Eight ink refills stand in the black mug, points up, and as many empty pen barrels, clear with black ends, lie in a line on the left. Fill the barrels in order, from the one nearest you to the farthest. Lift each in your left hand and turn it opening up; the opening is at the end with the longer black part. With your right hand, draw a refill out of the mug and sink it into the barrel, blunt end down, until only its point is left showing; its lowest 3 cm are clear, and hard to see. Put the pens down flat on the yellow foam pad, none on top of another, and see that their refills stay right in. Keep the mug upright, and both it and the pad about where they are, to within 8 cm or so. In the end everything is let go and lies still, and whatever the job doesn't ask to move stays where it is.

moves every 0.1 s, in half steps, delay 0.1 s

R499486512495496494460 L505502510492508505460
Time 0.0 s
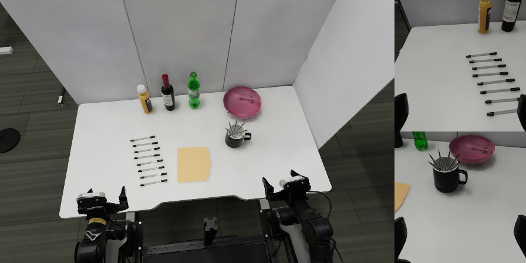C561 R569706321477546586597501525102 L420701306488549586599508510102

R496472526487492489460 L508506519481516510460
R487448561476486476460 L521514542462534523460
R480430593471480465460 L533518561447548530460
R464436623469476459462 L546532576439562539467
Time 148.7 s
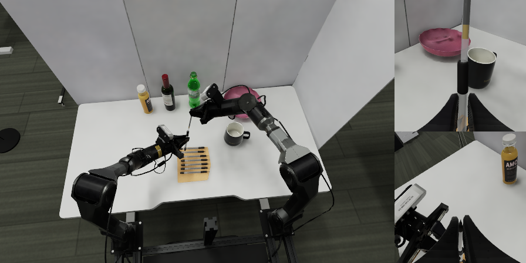C561 R491686375413547518536533587004 L486719365576533556561490422008

R489564483 L496510504498498506493
R488576481 L496510504498498504493
R486580479 L498506502
R488578479
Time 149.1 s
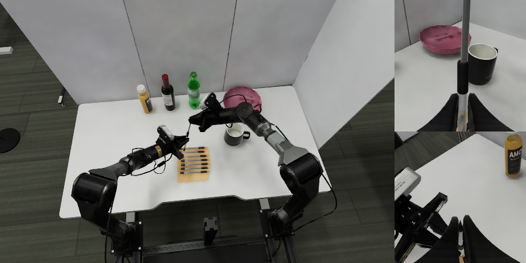C561 R489698372413546518536533587004 L486720365576535555561493421008

R490574481 L498500504
R491554487 L496498506
R495540492 L495498508498494500493
R496528496498498496515 L495498508496494498493
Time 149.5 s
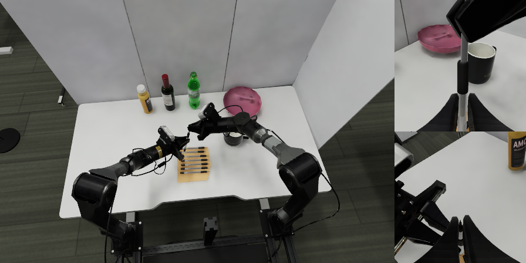C561 R488705369413545519536532588004 L487721365576535555560493420008

R498520496498498496515 L495498508496494500493
R502510498498500498510 L493498507
R509492507 L502508494
R531468511504510500500 L507518485503504512493
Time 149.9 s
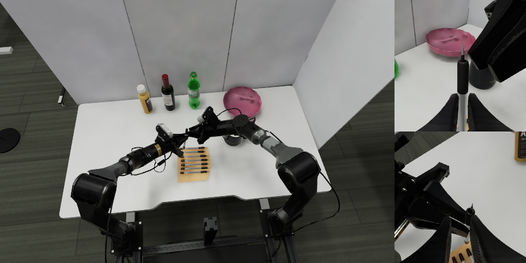C561 R488709367413548516534534588017 L485719367574534558564490424008

R553448508506516500500 L512520479504506518493
R594438502508530501500 L517538461508506545493
R623438496508540503500 L525556442509508565493
R647458492510550503500 L528576426505514589493
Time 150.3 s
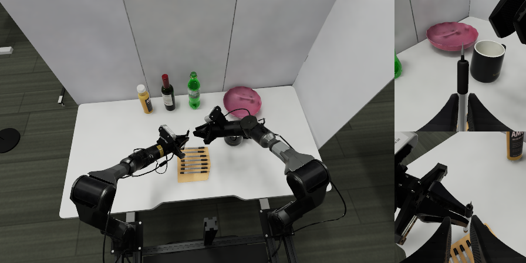C561 R499702363415548523542534584017 L487722364568544559564505423008

R661474495512556501500 L527588418498520602493
R669492496512558501500 L520588423489524603493
R616494506510542501500 L510558449490520573493
R616500502510542501500 L513562445484524575493
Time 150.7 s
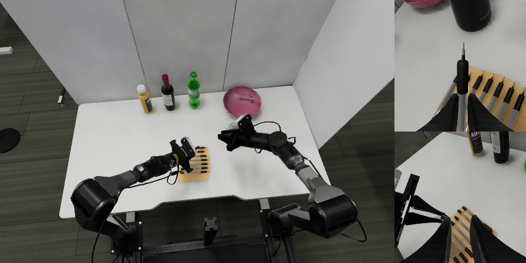C561 R521701359422547542560533573017 L491732354545572553548530418008

R620502500510542501500 L517576437467530578493
R637506495512548501500 L520586429457536587493
R604502499510536501500 L514594431445536580493
R570496500510524501500 L510598433440534569493
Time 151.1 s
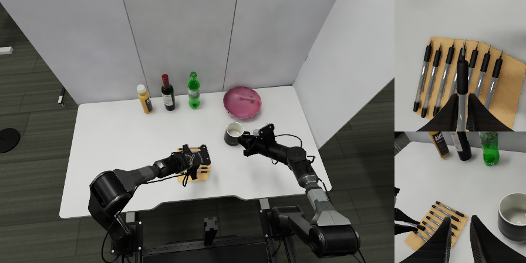C561 R540704357434546559575531559017 L495742346518592534523530407008

R538488507508514501500 L504584448452526550493
R521486510508510499500 L501568460463520533493
R513484511508508499500 L498540474480512518493
R511484513506506499500 L497522484491508511493
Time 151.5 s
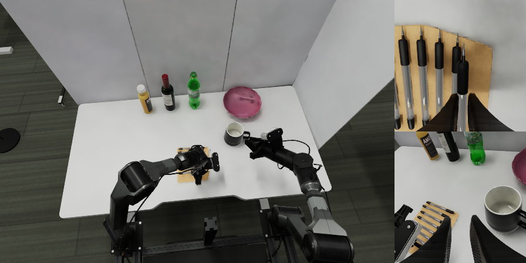C561 R545705355437545563578531555017 L496754340496600509507509401008

R511486513506506500500 L497510490495506508493
R511486513506506500500 L497508492498506506493
R511486513506506499500 L497508490498506506493
R507488511504504498500 L497508490498506504493
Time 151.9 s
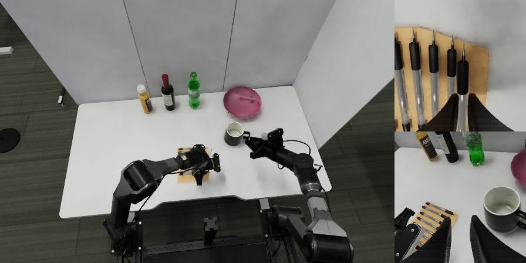C561 R546704356438545564578531555017 L496755339495600507507507400008

R505490510504504498500 L497508492498506504493
R503492506 L496506496
R502496502 L496504496
L498502498
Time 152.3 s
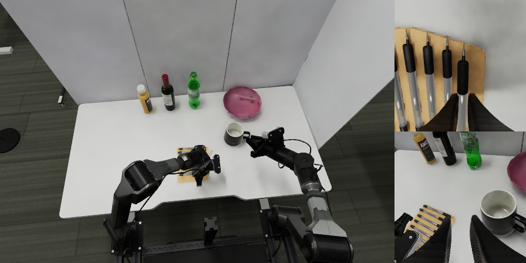C561 R547703357439544566579529554017 L496756338494600506505506400008

hold
hold
hold
L498512500
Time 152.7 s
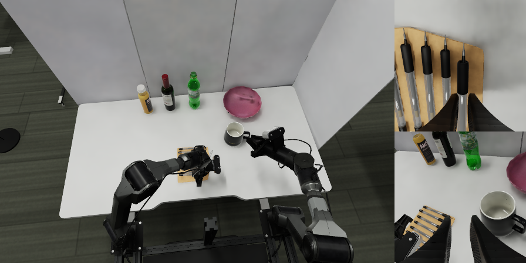C561 R547703357439544566579529554017 L496756338493600506504506400008

L496522498500498500493
L498530498
L500534500
L502526502
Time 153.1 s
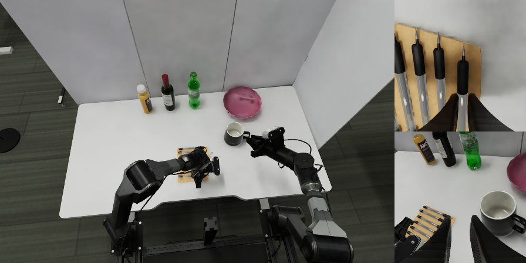C561 R547703357439543566579529554017 L495759337492600504504505400008

L502518504
L502508504502498498514
L502504504502498498506
R500502500500500500540 L502496504
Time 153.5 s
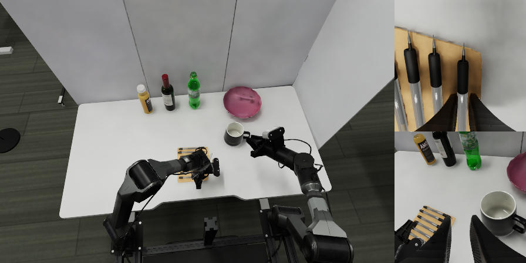C561 R547703357439544566579529554017 L496762337492600504504504400013

R500502500500500500540 L502490504
R500502500500500500540 L498470504
R500502500500500502540 L496448504
R500500500500500502538 L472418504508490497500
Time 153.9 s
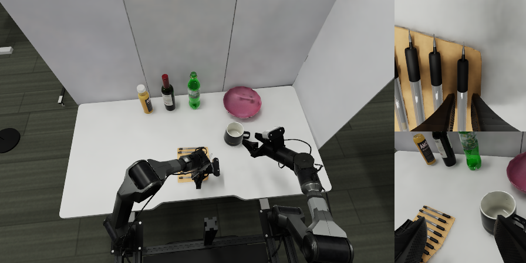C561 R547703357439544566579529554071 L495760337492600504504505400014

R500502500500500500522 L449398506511482493500
R500502500500500500507 L411396507517470489500
L379404506521460490500
L359416508525452488540
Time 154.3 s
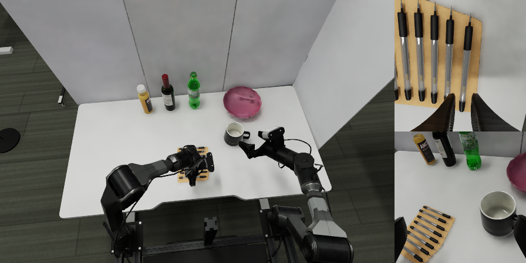C561 R547703357439543566579529554101 L487745336495599510513510401014

L355424512527448486540
L353428512529448484540
L352428514531448485540
L354428514531448485540
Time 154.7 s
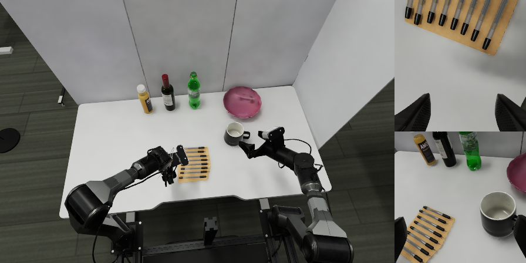C561 R546703357439543566579529554101 L462732337497598522540521411068

L354428514531450485525
L364432513527454484509
L373438509525458486500
L411454505519470490500
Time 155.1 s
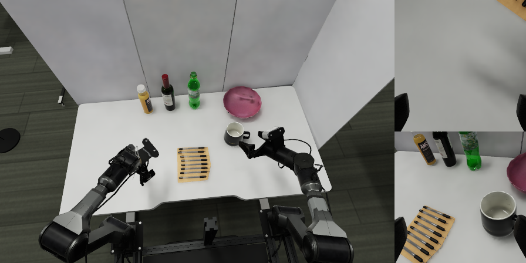C561 R546703357439543566579529554101 L438721338496593536565530430100

L444470503513480493500
L476484502508490495500
L490492503504496496500
L498494504
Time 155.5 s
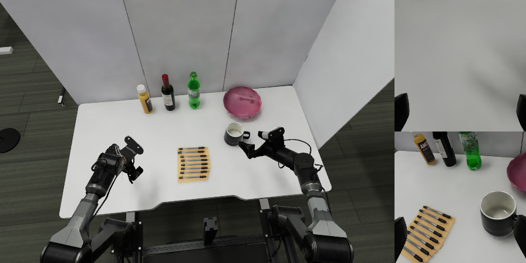C561 R546703357439543566579529554101 L429716338494591541572532439100

L498496504
L500496504
L500496504
L500496504
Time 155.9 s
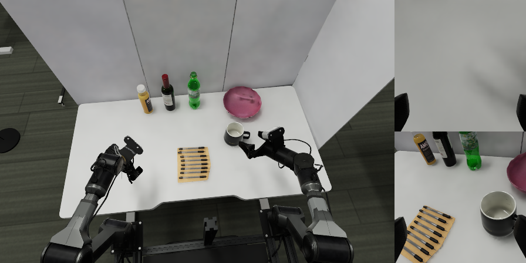C561 R546703357439543566579529554101 L429716338495591541572532439100

L500496504
L500496502
hold
hold
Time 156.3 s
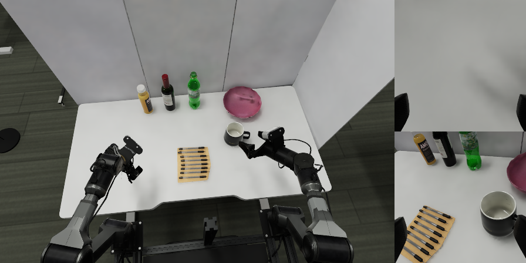C561 R546703357439543566579529554101 L429716339495591542573532440100

hold
hold
hold
hold
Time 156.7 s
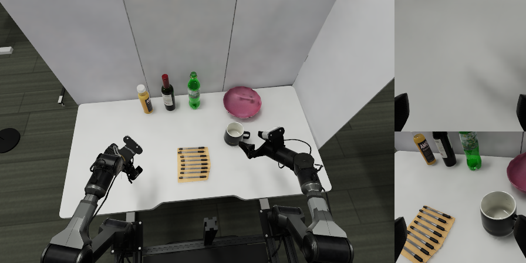C561 R546703357439543566579529554101 L429716339495591542573532440100

hold
hold
hold
hold
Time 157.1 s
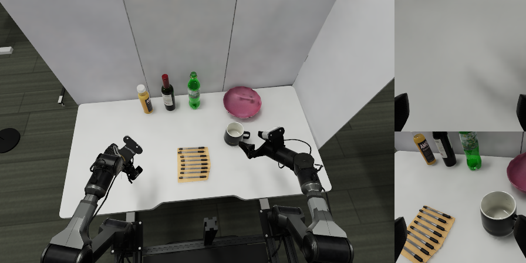C561 R546703357439543566579529554101 L429716339495591542573532440100

hold
hold
hold
hold
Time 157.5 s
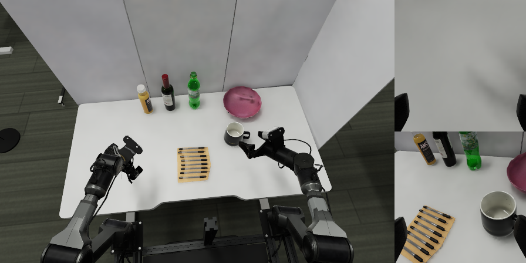C561 R546703357439543566579529554101 L429716339495591542573532440100

done
